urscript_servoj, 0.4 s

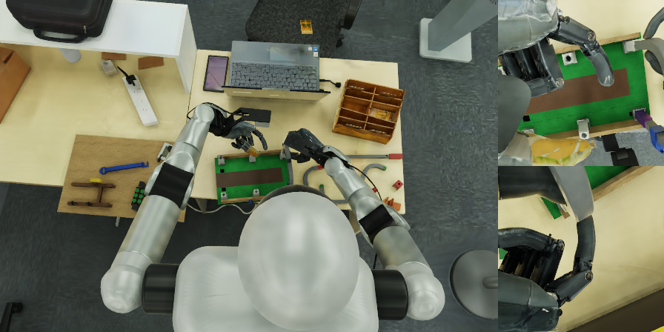R joints -47 -8 46 -46 6 8 -3, 470 -58 106, -8 79 -61, 99 13 4, 12, tips 29 114 123, 18 133 132, 2 107 74, -19 110 78, -39 109 74. L joints -69 -7 -23 -24 -5 -65 19, 419 25 197, -79 -48 -38, -57 35 74, 52, tips 55 -103 120, 62 -162 129, 28 -105 67, 7 -114 72, -12 -119 68. Camera -21 46 1323, 33 1 -94, 3 -100 0
servoj([-0.8270, -0.1352, 0.8075, -0.8017, 0.1079, 0.1352, -0.0576]) # right
rq_move(221) # right
set_thumb([0.029, 0.114, 0.123]) # right
set_index([0.018, 0.133, 0.132]) # right
set_middle([0.002, 0.107, 0.074]) # right
set_ring([-0.019, 0.110, 0.078]) # right
set_little([-0.039, 0.109, 0.074]) # right
servoj([-1.2001, -0.1176, -0.3980, -0.4221, -0.0923, -1.1420, 0.3369]) # left
rq_move(116) # left
set_thumb([0.055, -0.103, 0.120]) # left
set_index([0.062, -0.162, 0.129]) # left
set_middle([0.028, -0.105, 0.067]) # left
set_ring([0.007, -0.114, 0.072]) # left
set_little([-0.012, -0.119, 0.068]) # left

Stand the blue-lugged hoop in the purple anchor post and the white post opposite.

servoj([-0.8239, -0.1352, 0.8096, -0.8009, 0.1110, 0.1347, -0.0586]) # right
rq_move(170) # right
set_thumb([0.027, 0.110, 0.125]) # right
set_index([0.018, 0.141, 0.135]) # right
rq_move(102) # left
set_index([0.062, -0.161, 0.129]) # left
